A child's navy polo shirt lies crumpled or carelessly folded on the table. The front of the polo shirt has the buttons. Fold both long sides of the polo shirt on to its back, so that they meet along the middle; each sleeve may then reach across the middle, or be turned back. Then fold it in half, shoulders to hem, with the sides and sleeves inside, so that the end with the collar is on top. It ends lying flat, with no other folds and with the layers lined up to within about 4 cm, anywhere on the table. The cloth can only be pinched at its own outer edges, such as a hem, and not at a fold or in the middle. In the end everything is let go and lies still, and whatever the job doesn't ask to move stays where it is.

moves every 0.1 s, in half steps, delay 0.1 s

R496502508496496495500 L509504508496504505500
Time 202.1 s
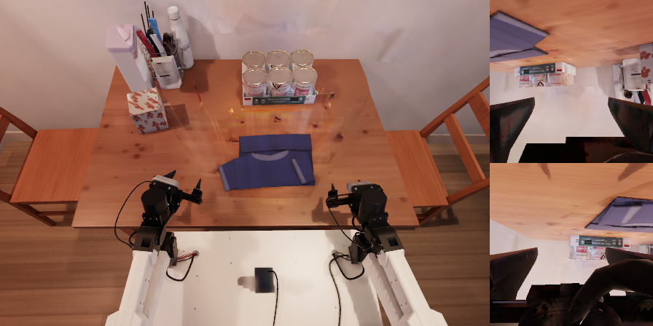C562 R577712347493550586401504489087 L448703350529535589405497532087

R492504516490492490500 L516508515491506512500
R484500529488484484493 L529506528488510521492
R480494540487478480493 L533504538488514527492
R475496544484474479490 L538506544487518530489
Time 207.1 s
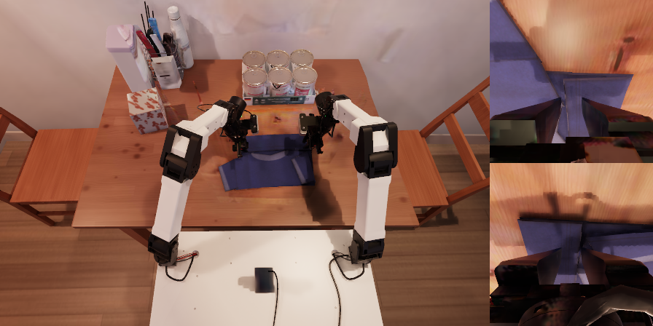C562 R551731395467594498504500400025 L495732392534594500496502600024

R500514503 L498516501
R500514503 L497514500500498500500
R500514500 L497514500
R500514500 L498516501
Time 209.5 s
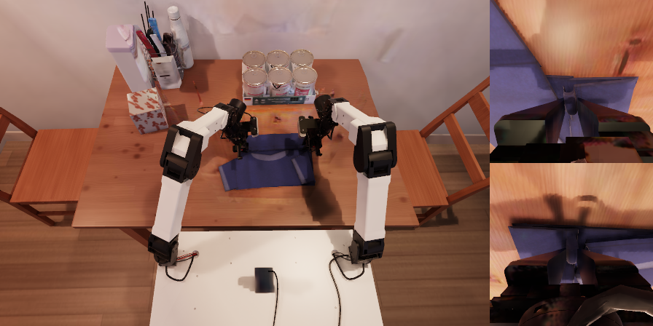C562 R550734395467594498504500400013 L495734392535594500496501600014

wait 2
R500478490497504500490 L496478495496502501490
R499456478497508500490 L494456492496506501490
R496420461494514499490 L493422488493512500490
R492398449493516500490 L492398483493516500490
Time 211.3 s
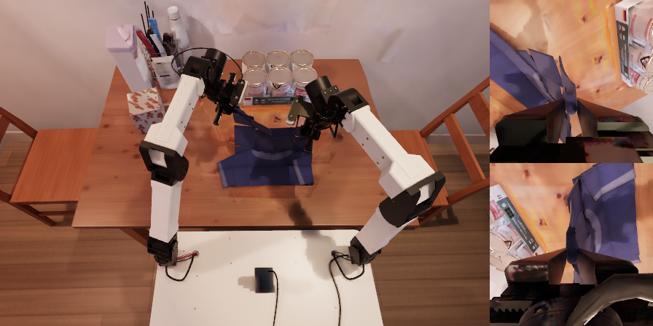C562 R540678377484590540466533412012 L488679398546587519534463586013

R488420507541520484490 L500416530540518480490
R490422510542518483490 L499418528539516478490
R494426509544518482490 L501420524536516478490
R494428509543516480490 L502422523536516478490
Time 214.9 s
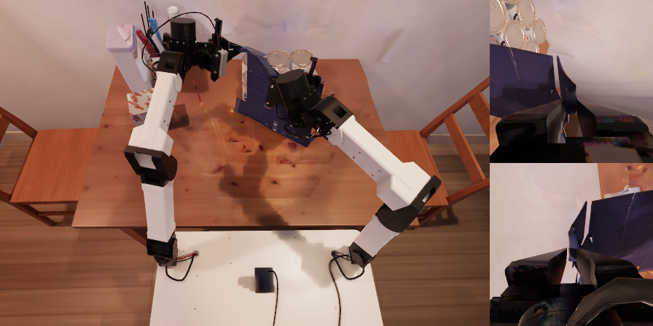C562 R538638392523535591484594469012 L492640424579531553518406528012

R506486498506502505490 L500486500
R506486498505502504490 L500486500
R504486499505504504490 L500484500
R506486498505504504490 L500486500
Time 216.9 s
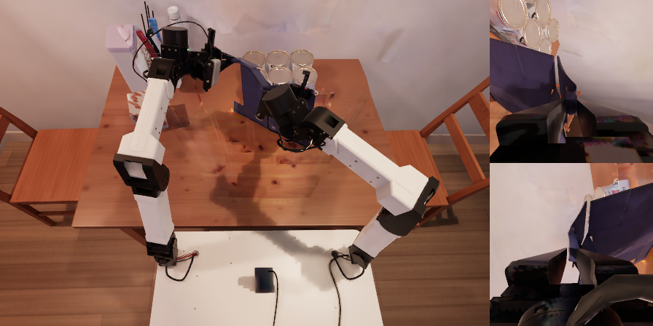C562 R531641383521537591479592468012 L486643415577537551521408534012

R475538456491502504490 L472538456492504506490
R473538458491500504490 L473534458492504506490
R475542456491502504490 L472534456494504505490
R474544452491502504490 L470542450492504506490
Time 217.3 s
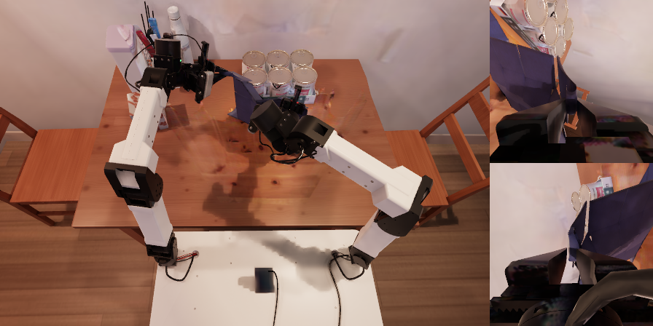C562 R526647375520542589476590463012 L481649407576543549525411539012

R475542456491502504490 L471536454492502506490
R476542455489502506490 L472538453492502506490
R474546452489502506490 L470542450490504507490
R469548448488502507490 L469544448490504507490
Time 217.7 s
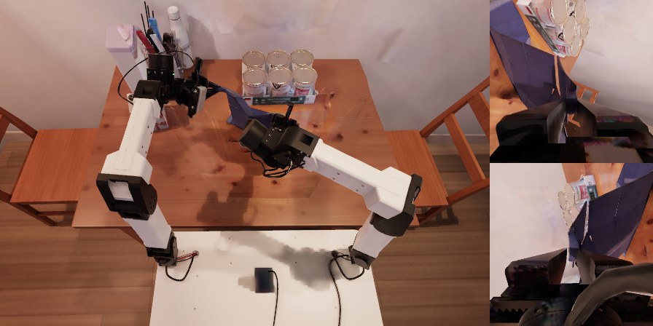C562 R519656366518547586472586458012 L474658397574549547529415545012

R470554450486502508490 L469546448490504507490
R472556449486502508490 L470550447488504507490
R472554449486500508490 L470550447488504507490
R472558449485500506490 L470552447488504507490
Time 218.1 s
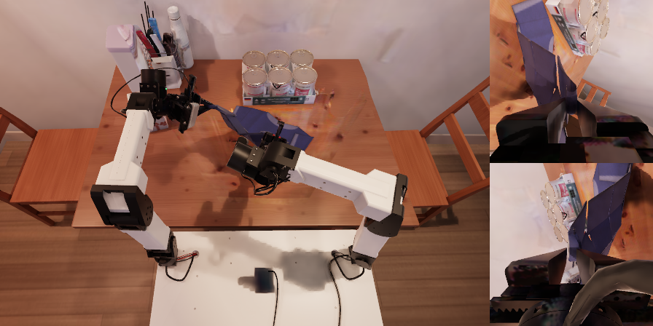C562 R514664358516553583468582453012 L468666390571555543532419550012

R473560450483500508490 L470552447488504507490
R473562450483502508490 L470554447488504507490
R482542466488502504490 L482536463492504506490
R483544468488500504490 L482538466490504507490
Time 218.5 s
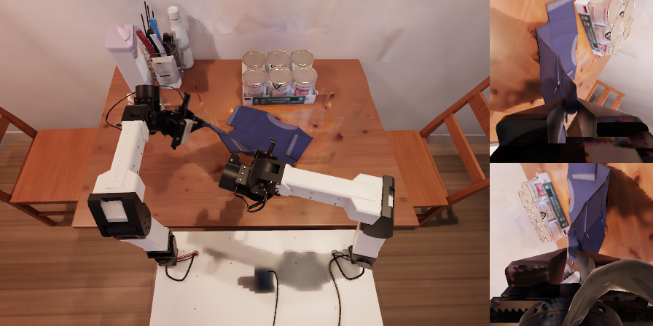C562 R508674349512561578463576447012 L462676381569562538536425555012

R481552462486500505490 L476548461489502508490
R472562453483500508490 L470560450484502509490
R482544466486500505490 L481540464489502506490
R484544469488500507490 L482540466489502508490
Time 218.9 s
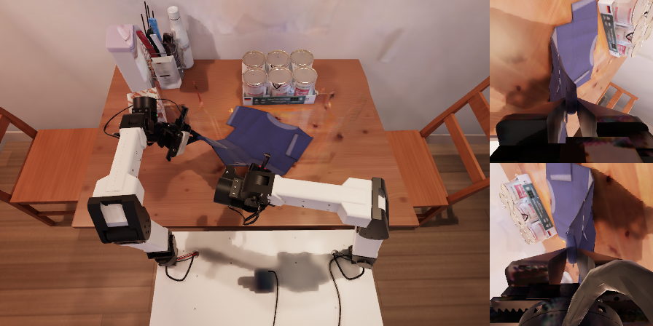C562 R503683343510567574460571441012 L458684374566568534540431560012

R481554464486500508490 L478550461487502510490
R474564455480500510490 L471562454483502510490
R482546469485500506490 L480542467488502507490
R483546470485500506490 L483542468486502508490
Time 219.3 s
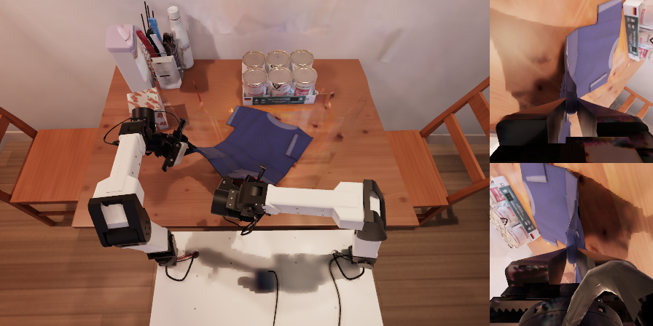C562 R499692337505573568456563436012 L453693368562573529544438565012

R480556467482500509490 L481552462483502510490
R476570458478500511490 L474566455478502514490
R484548469483500508490 L483546468484502509490
R484550472483500510490 L484546469481502512490
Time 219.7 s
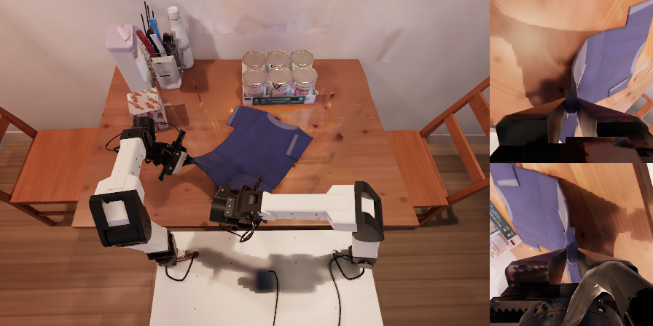C562 R495702331501579561452554431012 L450703363556580521548448571012

R484560472477500512490 L483556468478502514490
R482564469474500515490 L481564464474502515490
R480566470470500517490 L482566466470502517490
R482568473469498518490 L484564469470504520490
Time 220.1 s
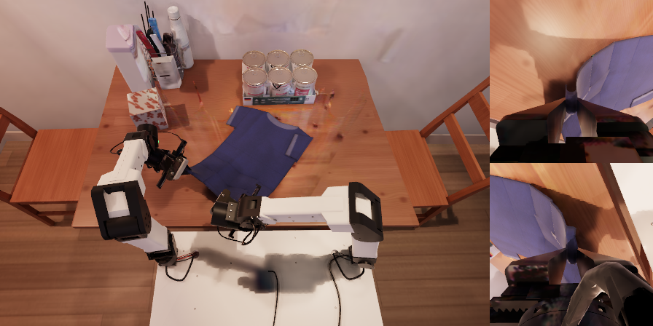C562 R492713326493586550448540425012 L446713358549587510551462577012

R487550480476498515490 L488548474476502515490
R490540483478498514490 L492538479478500514490
R491534484478498514490 L494536482477500512490
R493534488478498514490 L495534484477500512490
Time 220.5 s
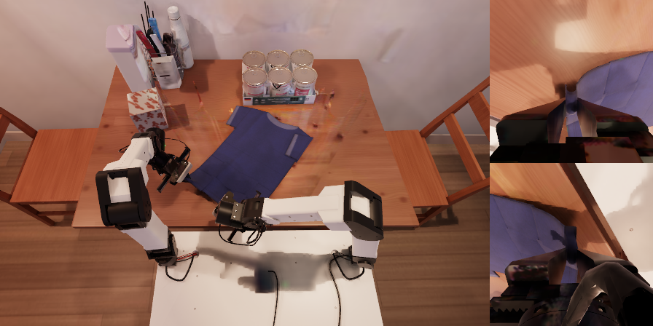C562 R490723323484591537444523420012 L444723354539592497555478581012

R493526490481498512490 L495526486481500512490
R493520490484496509490 L498520487484500509490
R496518491488496507490 L498516487485500506490
R498518491488496507490 L498514487486500505490
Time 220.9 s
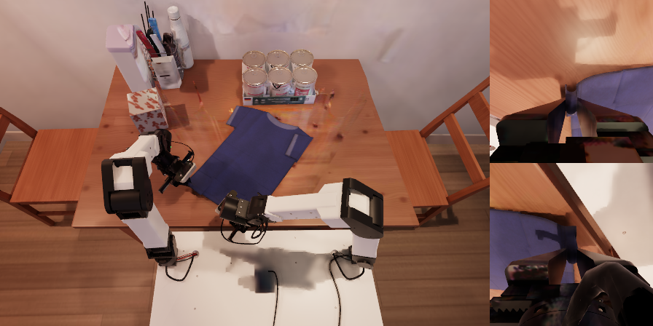C562 R489728322478593528442511419012 L443728353533594489556490582012

R498516491488496507490 L498514487486502505490
R497514492489496506490 L498514487485502506490
R497512492489496506490 L498512487486500505490
R500508493492496503490 L499504486490500503490
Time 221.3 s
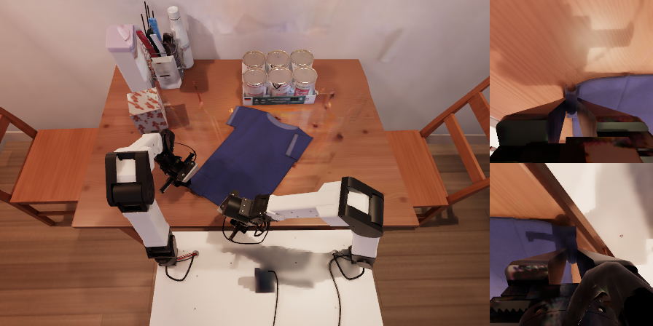C562 R489731321473594522442502419012 L442731353529594483556498583012

R501506494494496499490 L500500487491502502490
R501502494 L502498489493502500490
R501502494 L500498487494502499490
R502502496 L500498487
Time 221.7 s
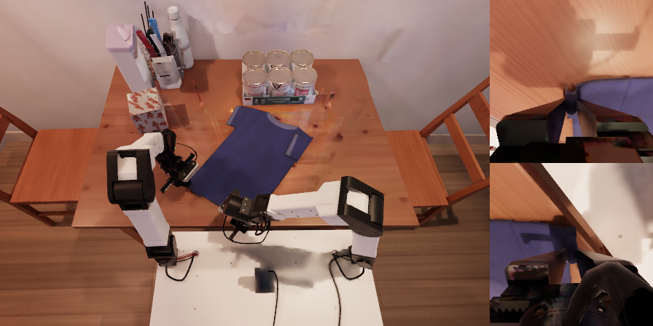C562 R488731321472594521442501419012 L442732353528594482556499583012

R504502495 L500498487494500499490
R502502496 L502498489
L501498492
L502498496
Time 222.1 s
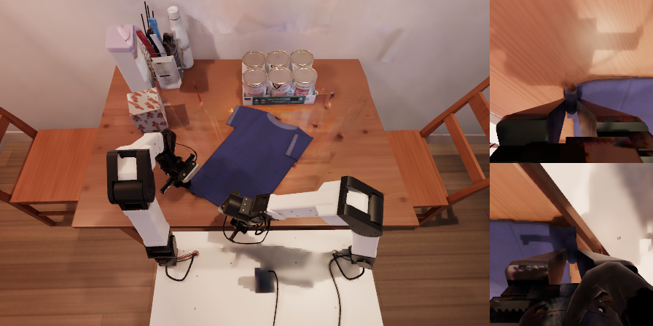C562 R489731321473594520443501418012 L442732352528594480556500583012

L500500497
hold
hold
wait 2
R500500500500500500521 L501500502500500500520
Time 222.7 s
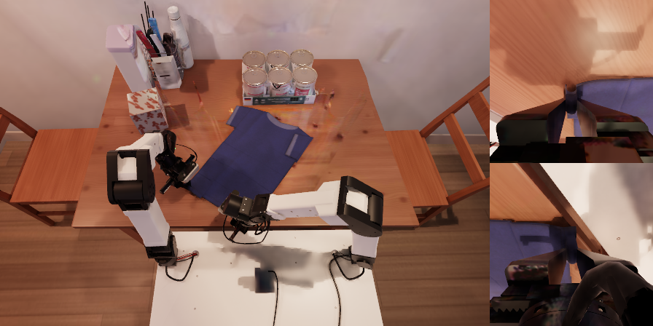C562 R489731321473594519443501418012 L442731351528594480556501583012

R500500500500500500521 L501500502500500500520
R500500500500500500516 L500500500500500500516
hold
hold
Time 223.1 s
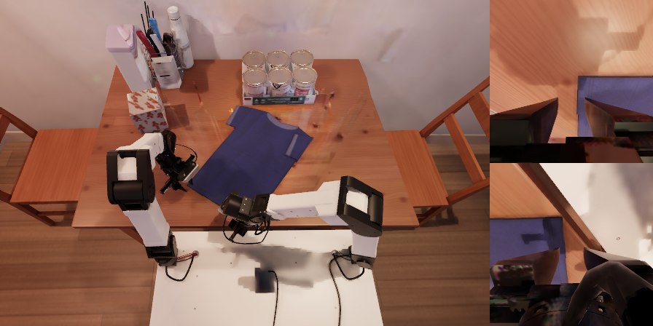C562 R489731321473594519443500418031 L442731351528594480556501583031

hold
hold
R500476500498500497500 L501476502502500503500
R500454500495500494500 L501454502506500508500
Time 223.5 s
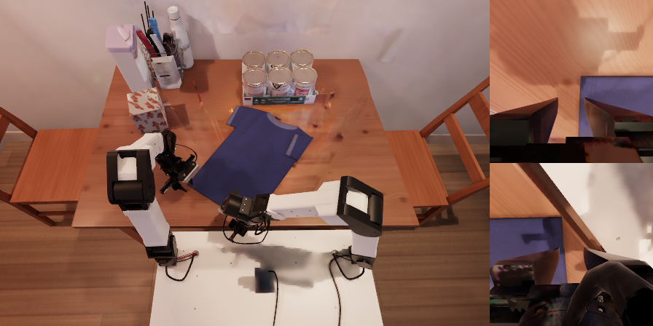C562 R489731321473594519443500418031 L442731351528594480557501582031

R503426500489500486505 L498426501510500517505
R507412500485500476505 L496412498512498523505
R542442509493500480500 L519442506509488518500
R576482515502500483500 L540482513503476510500
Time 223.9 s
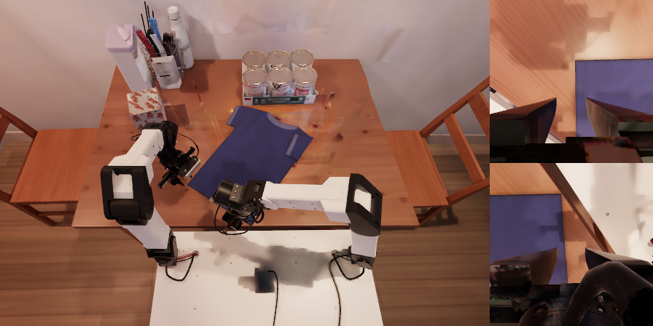C562 R487717321479597514443500418035 L443718352519597487557499582035

R578496521507500490500 L546504521501472504500
R568488531512500496500 L547504530504470502500
R570488530515498496500 L553504530504470502500
R572488533515498496500 L558504531503468500500
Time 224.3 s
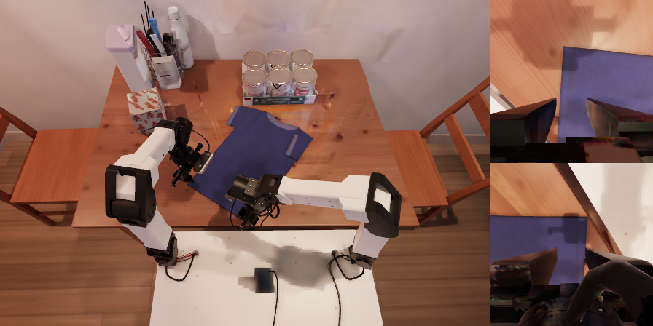C562 R503715326486597518444507418035 L453717355517598491543501590035

R551492524510498497500 L542502526503476500500
R551490524510500497500 L542500526504476499500
R560490527512500496500 L550502527504472499500
R574488532514500495500 L560502533504470499500
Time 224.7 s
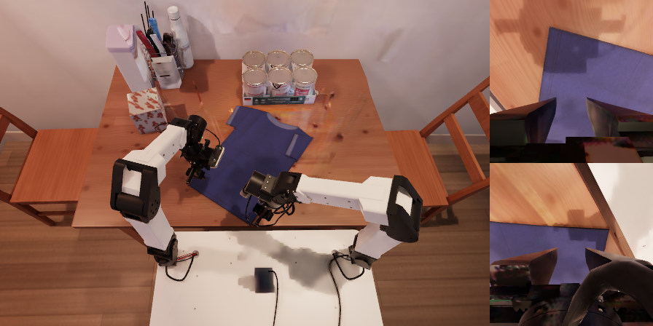C562 R514713330487596524445513418035 L462718359518598494530500596035

R554492525512498496500 L542502526504476499500
R552492523510498497500 L540502527504476499500
R563490528512498496500 L547502530504472499500
R574486532514500495500 L558504534504470499500
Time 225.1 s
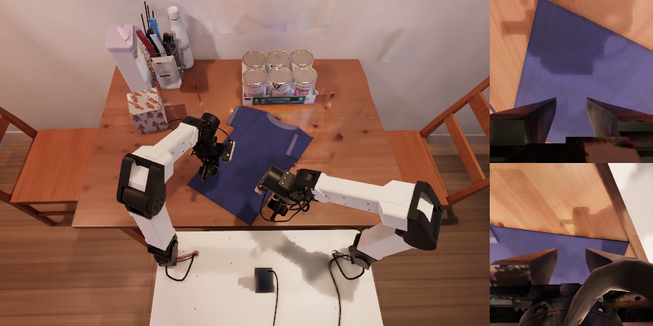C562 R524712334489595529446519418035 L470718362519598497517500598035

R552490523510498497500 L542502529504476499500
R552492523509498496500 L540502527504476499500
R562492526512498496500 L548502531506472498500
R573488530514498495500 L560504533506470498500
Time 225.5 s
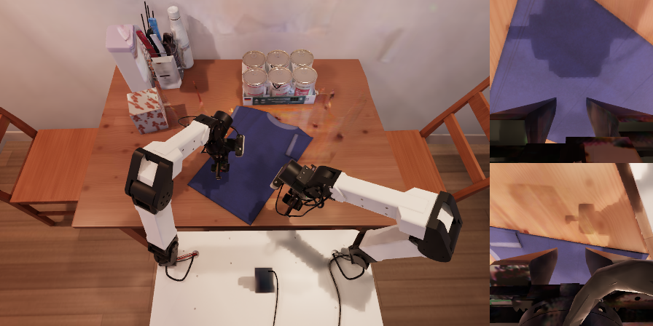C562 R535710338491593534446525419035 L478719366519598500503499600035

R551490522510498497500 L543502528506476498500
R551490522510498497500 L542502529506476498500
R562490526512498496500 L550502533505472496500
R572488529514498495500 L559502536505470496500
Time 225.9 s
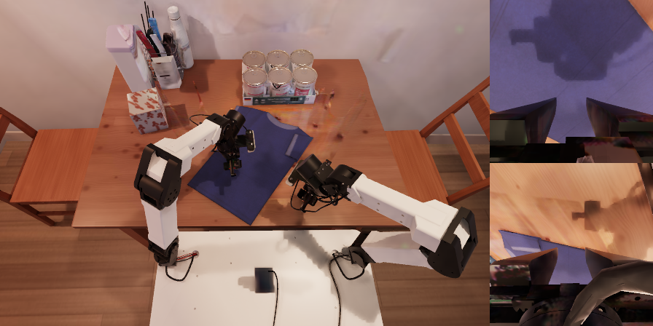C562 R547708343493591540447531421035 L487720369519598504489498599035

R548492521509496496500 L545502526505478496500
R548492521510496497500 L543502528505476496500
R558490524510496497500 L551502532505472496500
R569488528512496496500 L559502538506470495500
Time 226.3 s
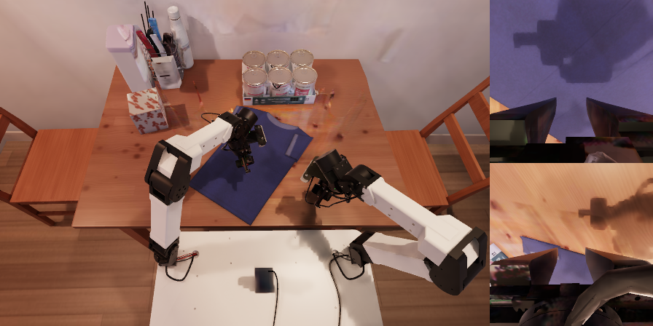C562 R560706348497588547448539424035 L497721374519598508473498596035

R544492519509496498500 L546502528505478496500
R544492519509494498500 L544502529505476496500
R555490524510496500500 L554502532506472495500
R566488528513496498500 L562504536505468494500
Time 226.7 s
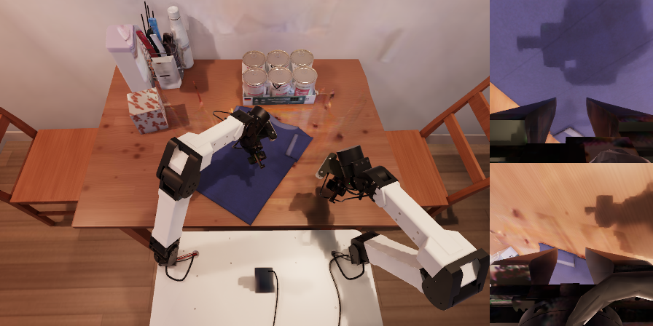C562 R570705351499586551449543426035 L505721377520597511461497592035

R554488525512494499500 L570506537505466494500
R541490522510494497500 L571506542504462492500
R529492516509494498500 L561506534505466494500
R513494508506496501500 L560506533504466492500
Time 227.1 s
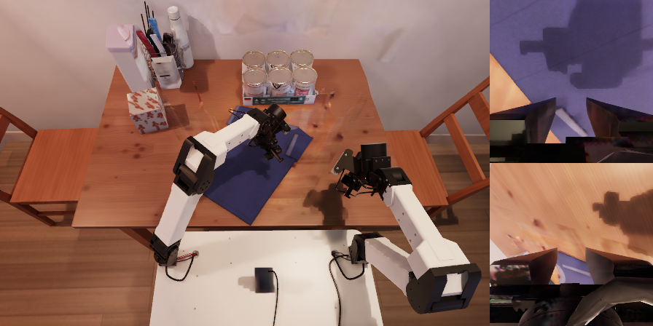C562 R581703356501583556451549428035 L518722383521596517444498583035

R500496503 L563504538504466492500
R494498502 L551506532505472494500
R497498502 L542514526504474495500
R496498501 L539518526504476495500
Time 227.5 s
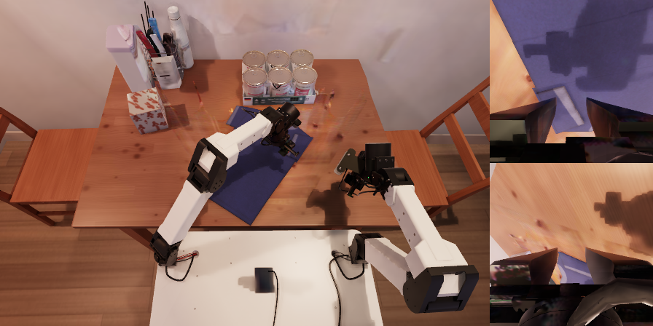C562 R582703356501582557452550428035 L529723387522595521430500571035

R496496501 L536520525505480496500
L523512518503486498500
L511516514504492499500
L504520512504494499500
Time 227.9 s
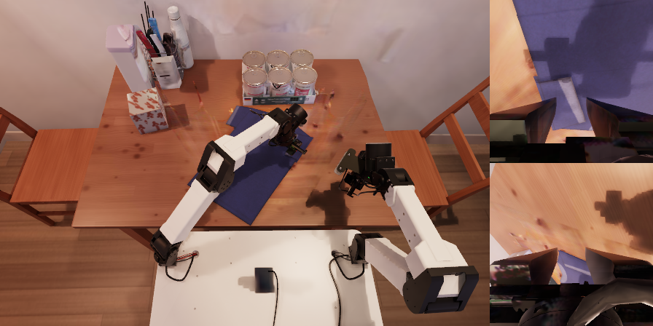C562 R582703356500582557452550428035 L534725389521595523425501566035

L504524512504496499500
L505522514506496498500
L506520515506496498500
L505520514506496498500
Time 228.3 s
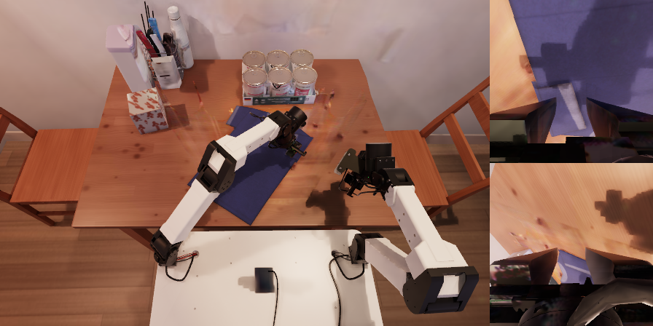C562 R582703356500582557452550428035 L534729389521595522424501565035

L505518514506496498500
L505516514504496499500
L508508514506498498500
L504506512504498499500
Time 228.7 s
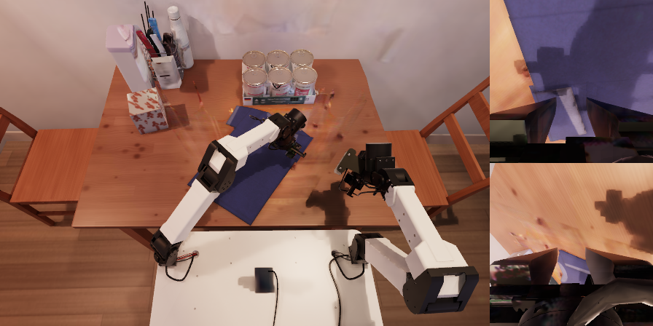C562 R582703356500582557452550428035 L534732389521595523424502565035

L504504512506498498500
L504502512504498499500
L504500512506498498500
L504500512506498498500
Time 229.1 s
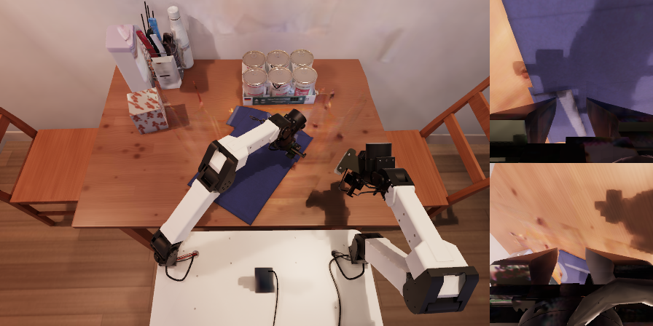C562 R582703356500582557452550428035 L534732389521595523424502565035

L502502509
L503498508
hold
hold
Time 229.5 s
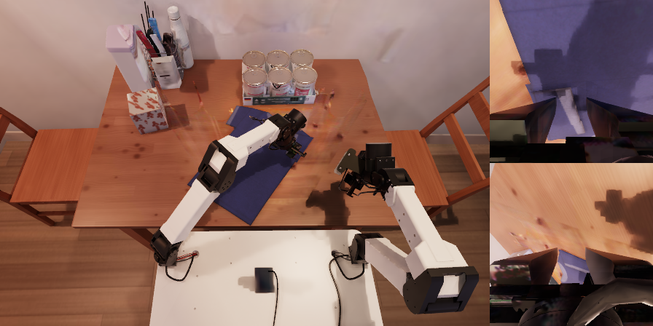C562 R582703356500582557452550428035 L535732390522594525423501564035

hold
hold
hold
hold
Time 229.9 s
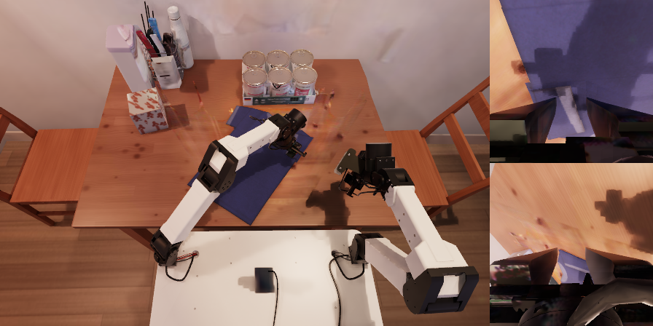C562 R582703356500582557452550428035 L535732391522594525423501564035

hold
hold
hold
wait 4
L499506498
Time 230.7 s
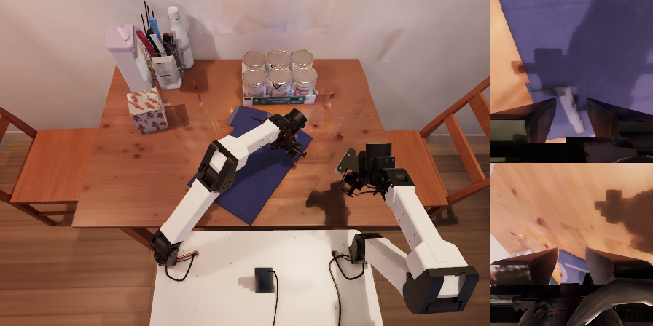C562 R582703356500582557452550428035 L535732391522594525423501564035

L499512498500498503500
L500516497
L499516498
L500516497
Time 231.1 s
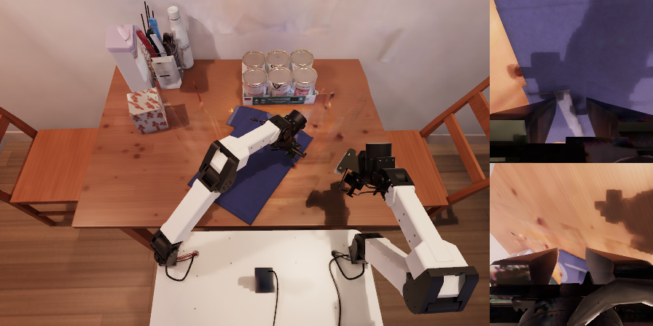C562 R582703356500582557452550428035 L535734391521594526423500563035

L499520498
L500500500500500500500
L500500500
hold
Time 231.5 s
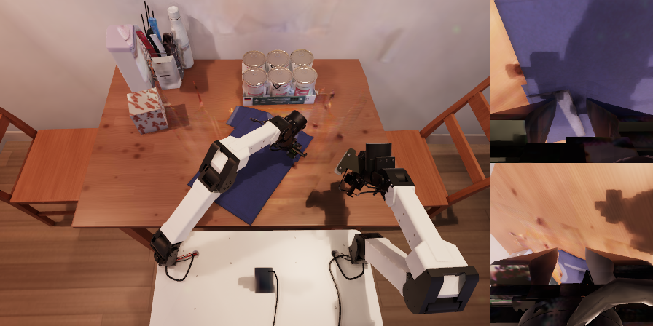C562 R582703356500582557452550428035 L536734391522594527423500563035

L499504498
L498502497
hold
L498502497500500500464
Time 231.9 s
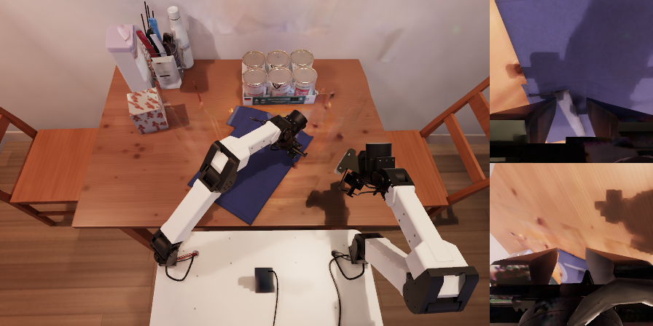C562 R582703356500582557452550428035 L536734392522594527423500563035

L498502497500500500464
L496502498500500500478
L498502497498500501488
L499502498498500501488
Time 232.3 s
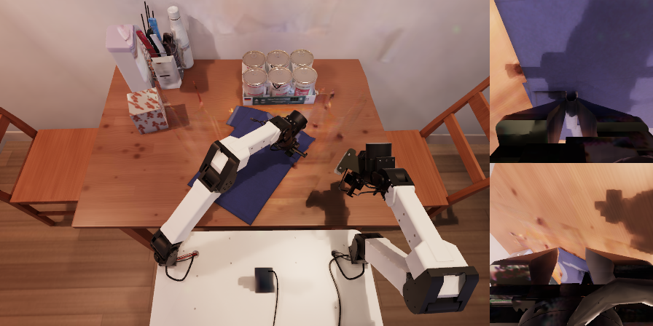C562 R582703356500582557452550428035 L536734392522594527423500563012

L499502498498500501488
hold
hold
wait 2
L508478494
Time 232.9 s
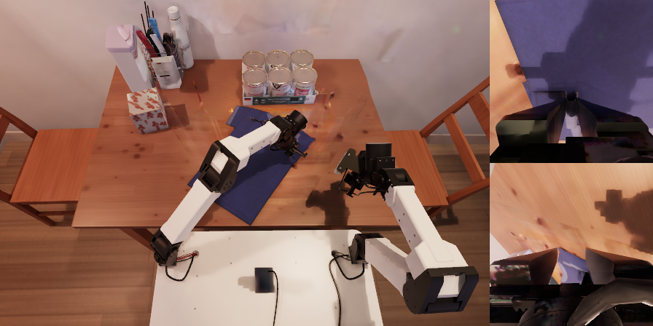C562 R582703356500582557452550428035 L536734391521594527423500563012

L514456489
L514420489500502493490
L512398493502502489490
L490388507510502490490
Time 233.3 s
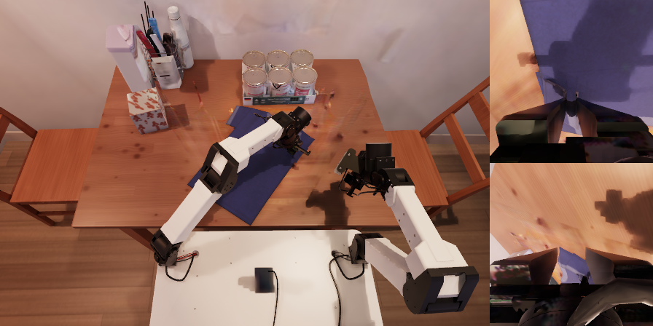C562 R582703356500582557452550428035 L538726389522594525423501564012

L471386524519500496490
L453412540525500506490
L444440545528500517490
L458462534522502516490
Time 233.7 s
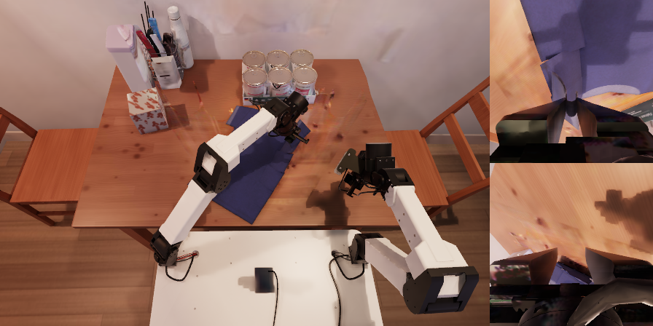C562 R582703356500582557452550428035 L532709393523591533423496564012

L456480535510502507490
L448494541499502498490
L443498548495500496490
L449512546492500493490
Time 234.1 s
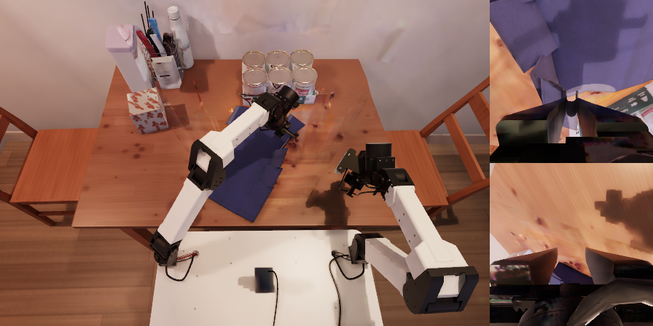C562 R582703356500582557452550428035 L522709400517592536423490563012

L458530537488502494490
L466540531488504494490
L469546528491502494490
L472550529494502495490
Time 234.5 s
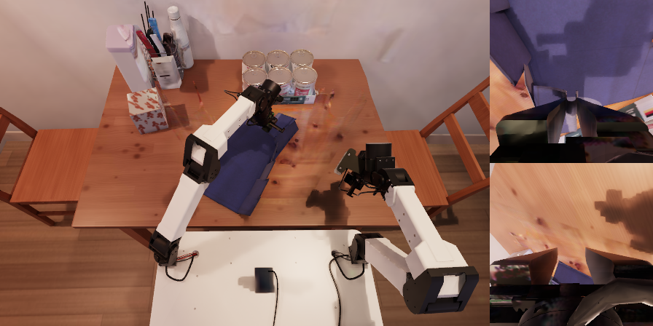C562 R582703356500582557452550428035 L513715406519594528422497563012

L478552527496504495490
L481558524
L482560523
L492538519505502496490
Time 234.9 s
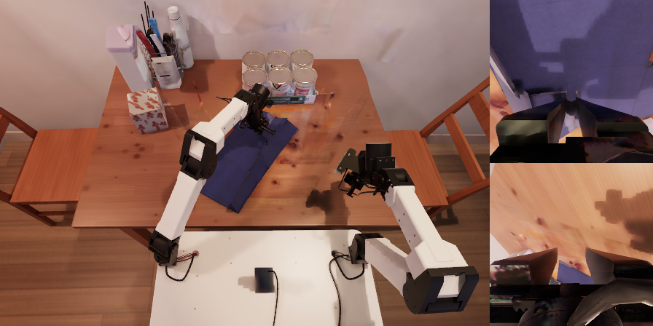C562 R582703356500582557452550428035 L507727409520595523422501563012

L502510513505502496520
L507492510505502496520
L508490507505502496516
L508490507
